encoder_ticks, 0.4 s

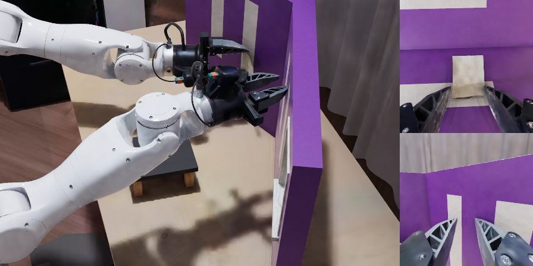R joints -73 -90 84 -97 2 23 3, 639 -125 288, 98 18 0, 18 -98 1, 30. L joints 57 -63 -43 -70 48 8 9, 666 101 176, 94 -34 -2, -2 1 -100, 54. Camera 196 -908 1033, 24 67 -70, 94 -34 1
1212,1028,2999,946,2069,2307,2080,30,2700,1327,1556,1253,2591,2136,2147,54

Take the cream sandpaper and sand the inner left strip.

1212,1028,2999,946,2069,2307,2080,30,2682,1369,1504,1115,2586,2169,2024,48
